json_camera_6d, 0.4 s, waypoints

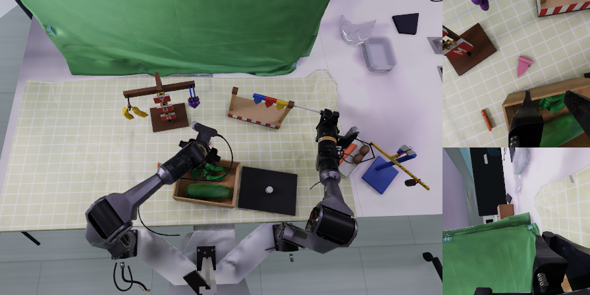R 387 -122 965, 22 -76 61, -13 60 79, 17. L -65 10 937, 5 -4 100, 92 39 -3, 52. Camera 1045, 6 -30 -95
{"right": {"position": [0.387, -0.122, 0.965], "rotation": [0.967, 0.254, -0.032, -0.131, 0.597, 0.791], "gripper": 0.017}, "left": {"position": [-0.065, 0.010, 0.937], "rotation": [0.388, -0.920, -0.058, 0.920, 0.390, -0.034], "gripper": 0.052}}

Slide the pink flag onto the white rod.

{"right": {"position": [0.385, -0.123, 0.965], "rotation": [0.968, 0.248, -0.033, -0.127, 0.599, 0.791], "gripper": 0.011}, "left": {"position": [-0.083, -0.026, 1.048], "rotation": [0.717, -0.667, 0.202, 0.697, 0.695, -0.177], "gripper": 0.073}}
